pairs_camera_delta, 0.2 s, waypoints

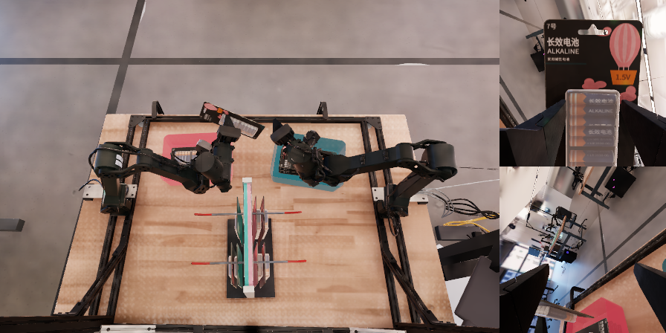R 99 -119 948, -36 -75 55, 50 33 80, 79. L -75 -133 930, 3 -92 39, 31 -36 -88, 50. Camera 1026, -1 -42 -91

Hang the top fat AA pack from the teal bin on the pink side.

R: position x=+4 y=+3 z=+2 rotation rx=-0.2 ry=+2.9 rz=-4.8 grip=+1 | L: position x=-7 y=+12 z=-5 rotation rx=+0.6 ry=-1.3 rz=+3.3 grip=-41
